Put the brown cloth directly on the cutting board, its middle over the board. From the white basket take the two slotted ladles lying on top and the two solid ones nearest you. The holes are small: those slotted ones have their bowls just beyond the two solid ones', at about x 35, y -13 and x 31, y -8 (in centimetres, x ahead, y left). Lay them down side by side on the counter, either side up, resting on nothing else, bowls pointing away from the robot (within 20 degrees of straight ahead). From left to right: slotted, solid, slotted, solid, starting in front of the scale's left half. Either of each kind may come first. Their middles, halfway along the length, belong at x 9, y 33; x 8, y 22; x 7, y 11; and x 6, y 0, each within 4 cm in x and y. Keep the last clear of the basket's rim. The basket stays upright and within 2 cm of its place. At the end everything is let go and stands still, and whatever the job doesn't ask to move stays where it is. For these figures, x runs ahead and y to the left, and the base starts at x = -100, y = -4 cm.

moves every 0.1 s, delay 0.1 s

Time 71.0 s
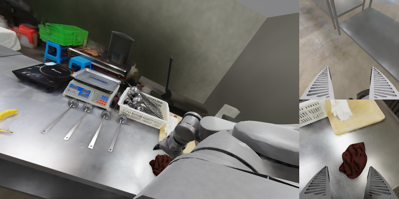C528 R577633353518595526584499446118e622515285 L383709277462585536571502570119e462606187 E452539

hold
hold
hold
R505513499495507504500
R509526497490514508500
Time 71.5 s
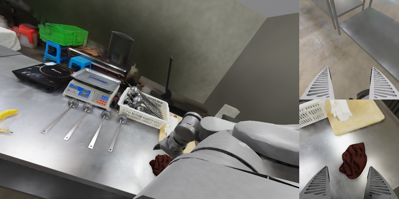C528 R578635351518596523582498442118e622517285 L383709277462585536571502570119e462606187 E452539

R510531501489517510500
R508530502489517511500
R505532505494510507500
R503534508499503502500
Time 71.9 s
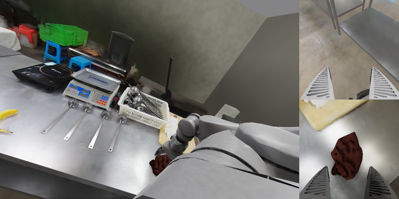C528 R582647350509599505568498426118e622523288 L383709277462585536571502570119e462606187 E452539

R499526506
R499516507
R499508505
R499503504
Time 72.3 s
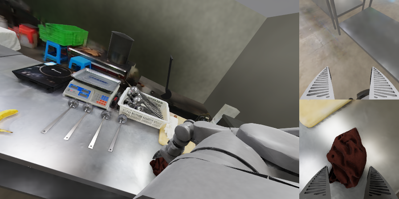C528 R582656351509599505568497427118e621526291 L383709277462585536571502570119e462606187 E452539

R498500504501500501460
R499500503500500501460
R500500502500500500460
R501500500500500500460
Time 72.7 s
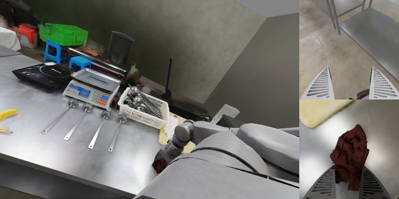C528 R582655353508599506568499427071e621527292 L383709277462585536571502570119e462606187 E452539

R500500499500500500460
R500501499500500500460
R500501499500500500460
R500501499500500500460
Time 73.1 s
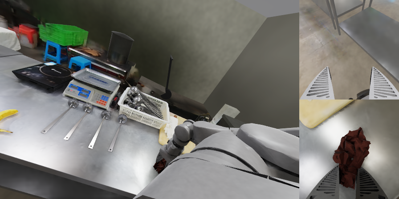C528 R582655352509599506568498427052e621527291 L383709277462585536571502570119e462606187 E452539

R499501499500500500460
R499486500
R500472500
R503463504500499501460
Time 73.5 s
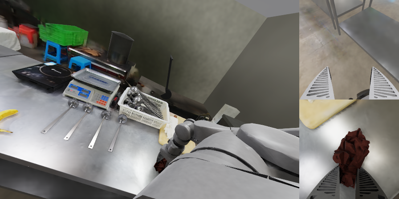C528 R582650353509599506568498427049e622525290 L383709277462585536571502570119e462606187 E452539

R507463505499498501460
R513462510499496500460
R517463514500495500490
R512478509
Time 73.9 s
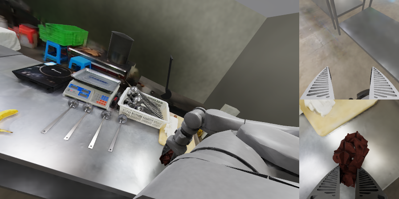C528 R586635357508599507572499431048e623522285 L383709277462585536571502570119e462606187 E452539

R506494501
hold
hold
hold
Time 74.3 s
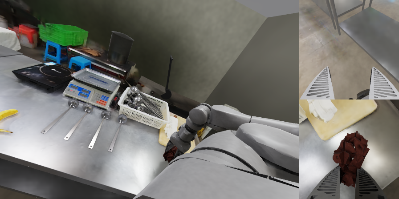C528 R587633358508599506572498431047e623520285 L383709277462585536571502570119e462606187 E452539

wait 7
R519499518502498499490
R537498536504496497490
R546497546505495496490
R543497546505494497490
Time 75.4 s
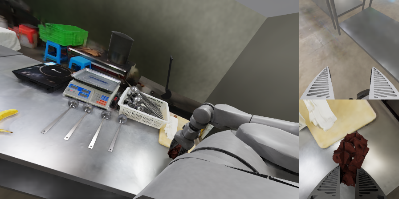C528 R599633368511599510575498434046e622521287 L383709277462585536571502570119e462606187 E452539

R543497547505494497490
R543497547505494496490e495506520
R542498547505494496490
R543498545505494496490
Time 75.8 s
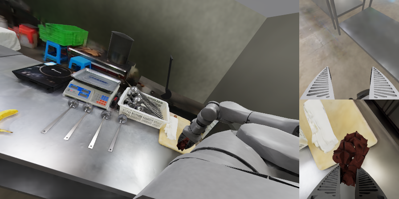C528 R617632387515597518580499440046e621524294 L383709277462585536571502570119e462606187 E452539

R542503542504495497490
R539507540504495497490e490522526
R523523524502497498490e491525518
R504533513
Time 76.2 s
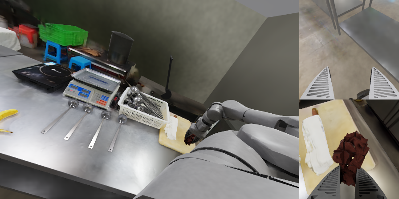C528 R633636401518595524583498445045e618529302 L383709277462585536571502570119e462606187 E452539

R497528507
R498517506
R498508504501499500540
R500503503501499499540
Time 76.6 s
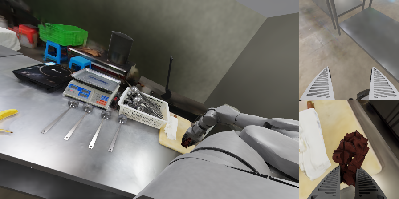C528 R632644402517596524584499446049e616533305 L383709277462585536571502570119e462606187 E452539

R501501502500500499540
R500501501500500500540
R499500501500500500535
R499500500500500500519
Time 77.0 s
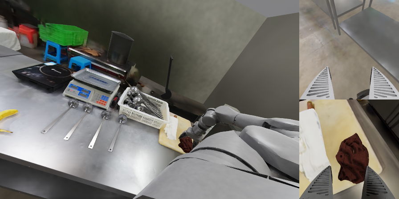C528 R633644403518595524584498446115e616533305 L383709277462585536571502570119e462606187 E452539

R499500500500500500505
hold
hold
hold
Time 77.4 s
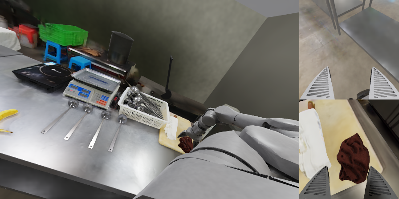C528 R633644403518595524584498446118e616533304 L383709277462585536571502570119e462606187 E452539

R500488499
R500476499
R498463495
R497457489
R496454487
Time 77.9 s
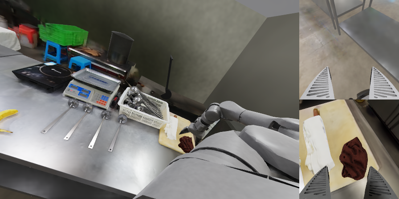C528 R631631402517595525584499446118e618530302 L383709277462585536571502570119e462606187 E452539

R497454486
R499473490
R502492494
R501500498
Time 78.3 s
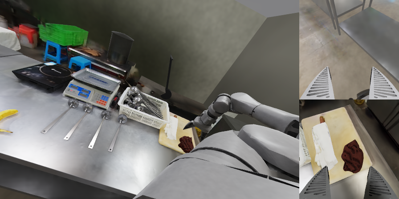C528 R630619399518595525584499446118e620525298 L383709277462585536571502570119e462606187 E452539

hold
hold
hold
hold
hold
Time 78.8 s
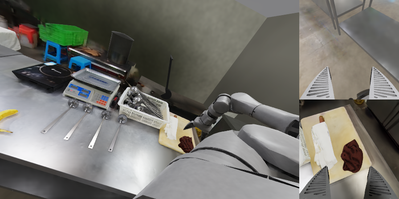C528 R630619399518595524584498446118e620525298 L383709277462585536571502570119e462606187 E452539

hold
hold
hold
hold
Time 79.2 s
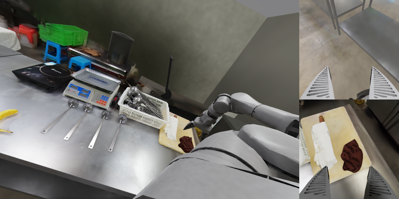C528 R630619399518595524584498446118e620525298 L383709277462585536571502570119e462606187 E452539

hold
hold
hold
hold
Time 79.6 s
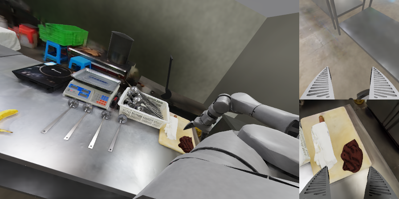C528 R630619399518595524584498446118e620525298 L383709277462585536571502570119e462606187 E452539

done
